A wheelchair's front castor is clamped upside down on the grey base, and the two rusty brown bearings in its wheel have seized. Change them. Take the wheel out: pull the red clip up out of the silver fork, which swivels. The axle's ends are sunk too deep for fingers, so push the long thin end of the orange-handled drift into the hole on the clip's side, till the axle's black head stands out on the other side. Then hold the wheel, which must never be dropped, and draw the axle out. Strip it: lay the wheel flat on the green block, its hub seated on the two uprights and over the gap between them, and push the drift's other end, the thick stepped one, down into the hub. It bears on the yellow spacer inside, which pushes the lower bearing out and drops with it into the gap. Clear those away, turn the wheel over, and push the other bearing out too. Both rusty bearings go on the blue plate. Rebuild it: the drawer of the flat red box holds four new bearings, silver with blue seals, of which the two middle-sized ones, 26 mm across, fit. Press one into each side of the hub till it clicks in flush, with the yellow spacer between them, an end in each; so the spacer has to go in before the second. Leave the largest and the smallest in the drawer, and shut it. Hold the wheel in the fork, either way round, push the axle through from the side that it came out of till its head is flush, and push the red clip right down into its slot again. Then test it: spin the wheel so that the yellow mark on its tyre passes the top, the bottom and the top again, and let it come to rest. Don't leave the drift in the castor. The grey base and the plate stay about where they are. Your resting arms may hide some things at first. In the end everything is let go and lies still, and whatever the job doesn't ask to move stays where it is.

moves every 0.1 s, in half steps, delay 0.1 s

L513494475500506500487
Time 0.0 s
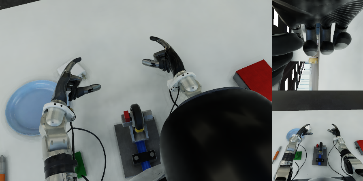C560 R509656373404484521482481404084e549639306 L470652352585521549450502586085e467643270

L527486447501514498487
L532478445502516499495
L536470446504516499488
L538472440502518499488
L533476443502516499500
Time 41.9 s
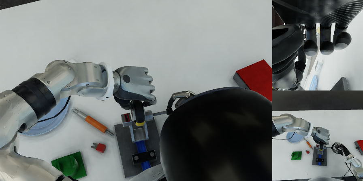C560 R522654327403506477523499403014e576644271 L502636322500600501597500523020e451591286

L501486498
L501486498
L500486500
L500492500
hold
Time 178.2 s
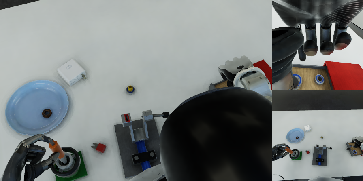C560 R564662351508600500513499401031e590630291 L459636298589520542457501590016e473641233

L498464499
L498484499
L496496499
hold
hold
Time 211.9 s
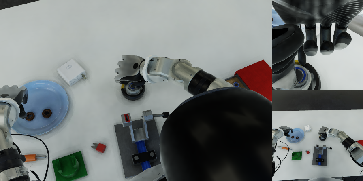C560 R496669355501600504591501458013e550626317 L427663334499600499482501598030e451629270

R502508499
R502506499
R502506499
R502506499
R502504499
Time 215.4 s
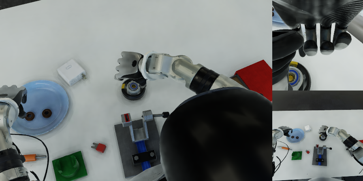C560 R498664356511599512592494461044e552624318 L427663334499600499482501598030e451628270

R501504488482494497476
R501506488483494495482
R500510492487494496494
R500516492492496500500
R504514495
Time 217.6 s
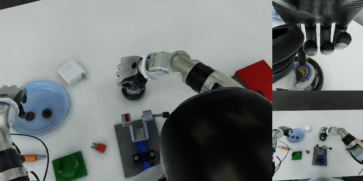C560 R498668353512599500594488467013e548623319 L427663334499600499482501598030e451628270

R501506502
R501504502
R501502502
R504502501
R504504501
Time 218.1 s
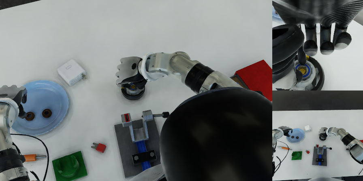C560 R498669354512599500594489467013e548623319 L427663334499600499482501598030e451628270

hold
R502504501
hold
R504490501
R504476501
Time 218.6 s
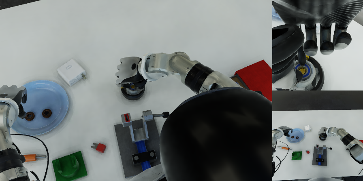C560 R498669354512599501594489467013e548623319 L427663334499600499482501598030e451628270

R503474503504504501517
R497478503509506507517
R496482505514506508527
R498484508516506509522
R499484510519506507528
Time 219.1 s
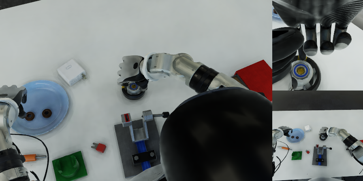C560 R500667354513599505593490464039e552624318 L427663334499600499482501598030e451628270

R499484512519508507521
R499482512519508507528
R501484513516508509521
R500486508510504507510
R498488506507502504500
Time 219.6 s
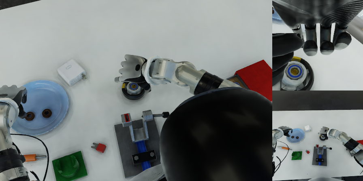C560 R501666355511598516591497458079e555627317 L427663334499600499482501598030e451628270

R496490505
R499492504
R499494504
R499494504
R499496502
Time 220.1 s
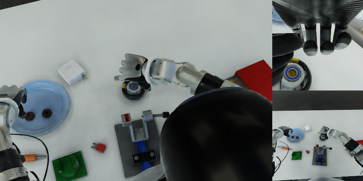C560 R500665356510598518591499458080e556627316 L427663334499600499482501598030e451628270

hold
hold
hold
hold
R502514501
R504524501
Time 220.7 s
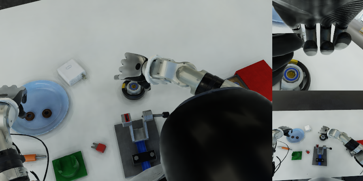C560 R500664356509598518591500458080e556627316 L427663334499600499482501598030e451628270

R506528502
R502526499
R500522500
R501520498
R501522498
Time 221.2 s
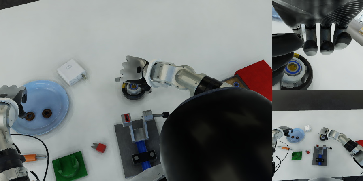C560 R501669357509598519591500458080e555628316 L427663334499600499482501598030e451628270

R499520498
R499522498
R501516498
R501510496
R501504496498500499470
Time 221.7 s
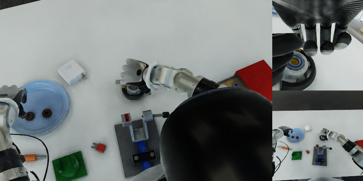C560 R501672357509598519590500457080e554629315 L427663334499600499482501598030e451628270

R499502496500500500470
R499502496500498500484
R499502498500498500484
R501502498500498500484
hold
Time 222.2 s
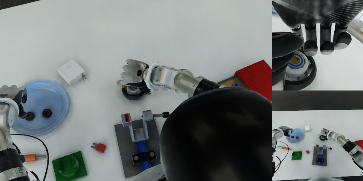C560 R501672356508598519590500457069e554629315 L427663334499600499482501598030e451628270

hold
hold
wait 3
R499478498 L535480500500520500500
R499456498 L571458499500542500500
R498440491489506516490 L599440501502558499500
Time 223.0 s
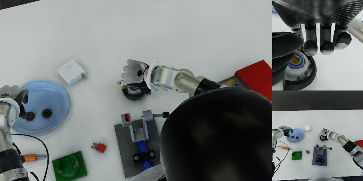C560 R502671356510598519591499458069e555629315 L430661333499600498487501599031e451628270

R494434486481512532490 L606434501502562499500
R492438477472518548490 L606436499502562499500
R492444471466522555490 L607438497502562499500
R493442473464524561490 L607440497501562498500
R495438474464524561490 L605440496501562498500
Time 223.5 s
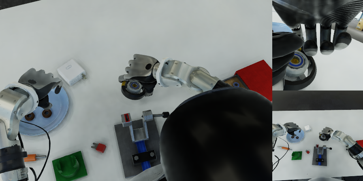C560 R501661350486599500585512448069e562632312 L452647333499600500532500595031e450626270

R497438474464524561490 L605440494499562498500
R497438474464524561490 L605444494499562498500
R497440474464526561490 L608446493499562498500
R497440472464524561490 L606446492499562498500
R499440473465524559490 L606446492497562497500
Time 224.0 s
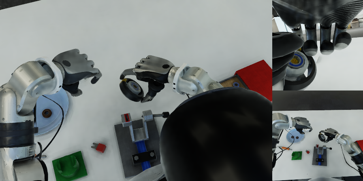C560 R501652342444580479565526428069e566639302 L475633333499600502571500570031e451621281

R501442473465524559490 L604448492495560496500
R500444471465524559490 L602450491494560498500
R500446469465524559490 L600448493496560499500
R500446469465522557490 L564468495496538499500
R503448468463522556490 L526490497494516498500
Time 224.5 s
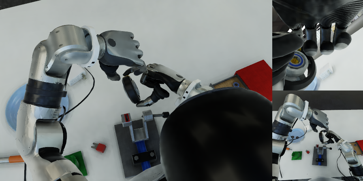C560 R500642335413542475537525411069e565646289 L498620332499600502595500531031e459612294

R502464480477514537490 L505502497e494488498
R501480490491506518490 L506498500e494488498
R499492496 L506498500
R497496495 L508496500
R498498493 L502496501
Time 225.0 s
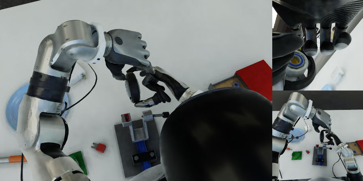C560 R501637332404521479525520405069e562649281 L499620332499600500596501528031e460609296

R498498493 L502496501
R498498493
R497500495
hold
hold
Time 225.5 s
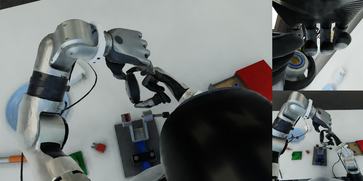C560 R501637332404520479525520405069e562649281 L500620332500600500596500527031e460609296

hold
L500512500
L500522500501502498500
L498526499
L500522500
L499518502
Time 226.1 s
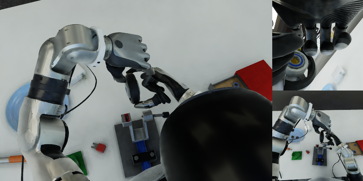C560 R501637332404520479525520405069e562649281 L500623332501600500596499527031e460611295

L502516501
L500516500
L500518500
L500516500
L502510501
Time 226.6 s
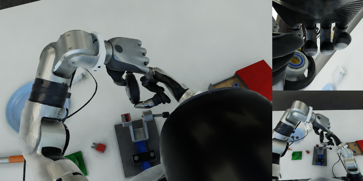C560 R500637332404520479525520405069e562649281 L500626332501600500596499527031e460613295

L502504501
L500502500502500501474
L500500500500500500474
L502500501501500498484
L502500501500500500484
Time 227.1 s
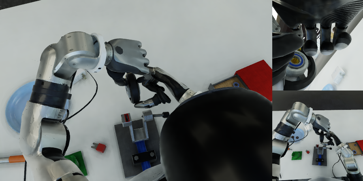C560 R501637332404520479525520405069e562649281 L499626332501600500596499527020e460613294

L502500501500500500484
hold
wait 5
R500498500500500500518
R500498500500500500518
R500498500500500500511
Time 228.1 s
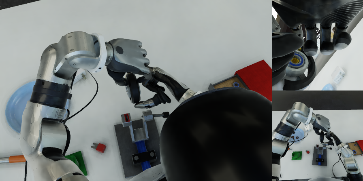C560 R501637331404520479525520405074e562649281 L500626332501600500596499527020e460613295

hold
hold
hold
R526500509
R553502517
